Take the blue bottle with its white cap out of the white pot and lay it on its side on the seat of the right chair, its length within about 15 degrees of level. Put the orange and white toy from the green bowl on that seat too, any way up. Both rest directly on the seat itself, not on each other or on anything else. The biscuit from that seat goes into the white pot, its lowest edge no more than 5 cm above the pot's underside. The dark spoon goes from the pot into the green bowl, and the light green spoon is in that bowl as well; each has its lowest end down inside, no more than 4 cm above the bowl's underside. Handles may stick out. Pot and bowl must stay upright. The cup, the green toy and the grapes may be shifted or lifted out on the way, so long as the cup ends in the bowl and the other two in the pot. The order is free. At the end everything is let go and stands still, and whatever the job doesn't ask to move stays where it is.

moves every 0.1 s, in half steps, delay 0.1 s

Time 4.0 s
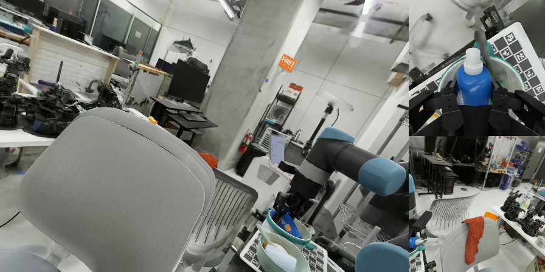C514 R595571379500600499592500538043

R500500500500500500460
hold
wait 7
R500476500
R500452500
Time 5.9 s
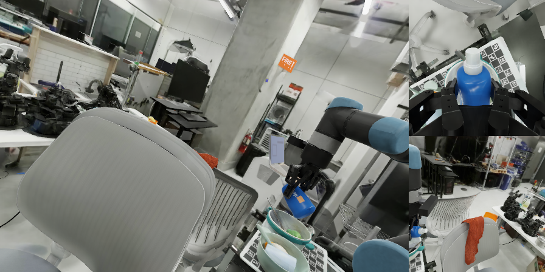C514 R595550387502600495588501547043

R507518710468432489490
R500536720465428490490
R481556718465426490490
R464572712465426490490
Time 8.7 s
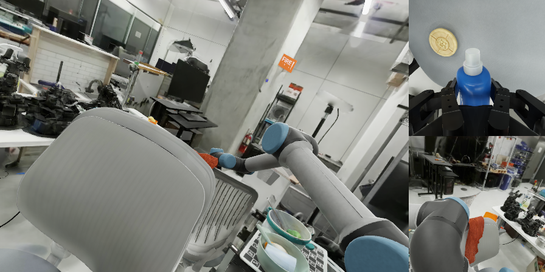C514 R574649495529591470531521593043

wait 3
R500524500
R500550500
R500588500
R499618502
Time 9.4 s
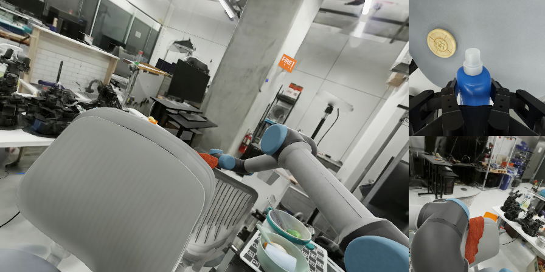C514 R575652495529591470531521593043

R499618502
R499608502
R500588500
R500572500
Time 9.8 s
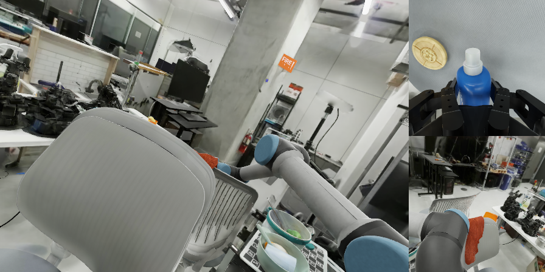C514 R574665495529591470531521593043

R500550500
R500532500
R499518502500500500530
R499510502500500500530
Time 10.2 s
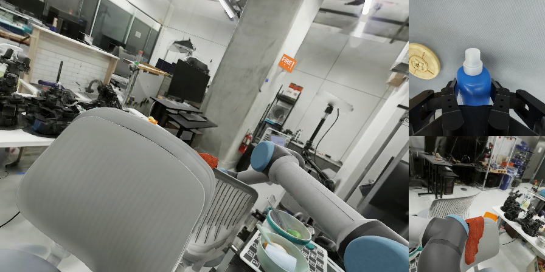C514 R575672495529591470531521593043

R499504502500500500530
R500502500500500500530
R500502500500500500528
R500502500500500500512
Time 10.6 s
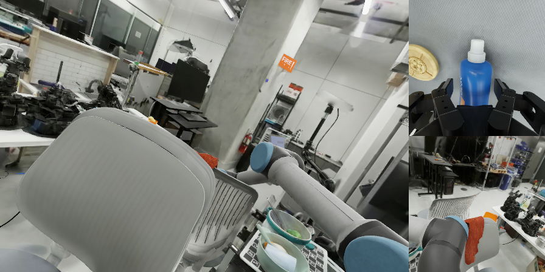C514 R574672496529591470531521593067

hold
hold
hold
hold
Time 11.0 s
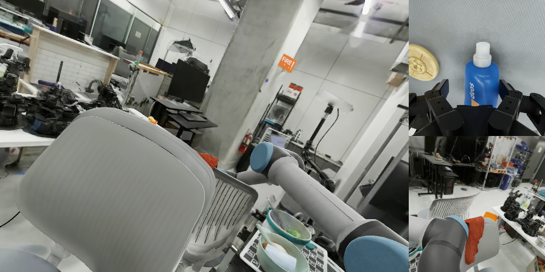C514 R575673496529591470531521593073

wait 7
R500476500
R500452500
R501402494
R500356491
R499322466
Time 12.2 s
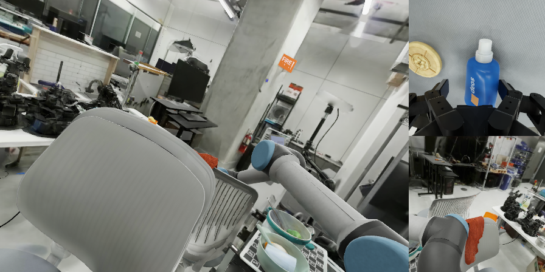C514 R575669495529590469531521593073

R499302442
R499294415
R499292397
R502292385
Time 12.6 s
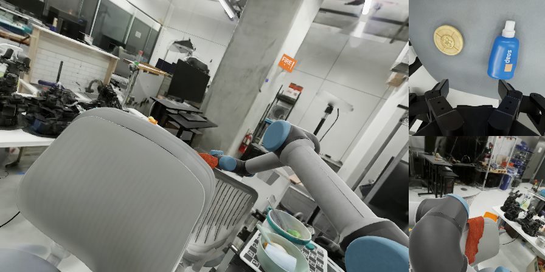C514 R575648489530590469531521593073

R503292379
R506292378505514498500
R508292377510526498500
R511290381513540495500
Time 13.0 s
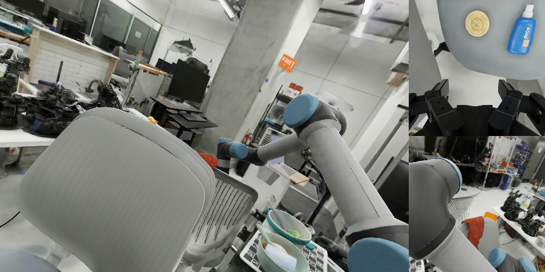C514 R576624475529590469533521592073

R515290383516550494500
R516290384519556493500
R518290384519558493500
R520290385520560492500
